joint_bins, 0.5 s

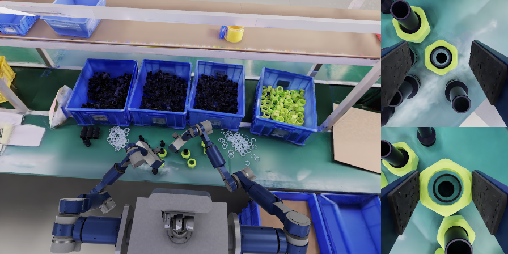R joints -43 114 69 -52 8 80 -18, 525 69 86, 27 31 -91, 76 -64 0, 48. L joints -109 -88 137 -118 -14 105 -9, 434 159 79, 29 -28 -91, -71 -70 -1, 57. Camera -110 -19 1246, 55 1 -84, 5 -100 3

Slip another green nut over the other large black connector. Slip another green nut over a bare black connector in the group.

128 128 128 128 128 128 128 124 124 126 127 126 125 134 126 167
